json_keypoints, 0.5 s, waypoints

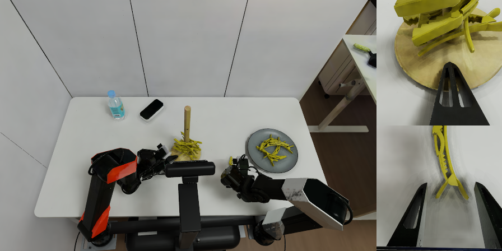R 188 -217 33, 62 -1 -79, -3 -100 -1, 45. L 285 36 15, 54 -76 -37, -82 -57 -2, 0. Camera -151 5 953, 54 -2 -84, -1 -100 2
{"right": {"points": [114.3, -216.1, 127.2, 189.4, -185.1, 33.1, 187.5, -249.7, 32.5]}, "left": {"points": [220.5, 127.2, 59.6, 276.9, 30.6, 15.1, 293.3, 42.1, 15.4]}}

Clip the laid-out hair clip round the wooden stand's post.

{"right": {"points": [110.6, -215.9, 103.4, 185.3, -184.4, 9.0, 183.6, -250.4, 8.7]}, "left": {"points": [217.0, 130.2, 48.8, 270.9, 36.8, -4.8, 287.3, 48.3, -4.7]}}
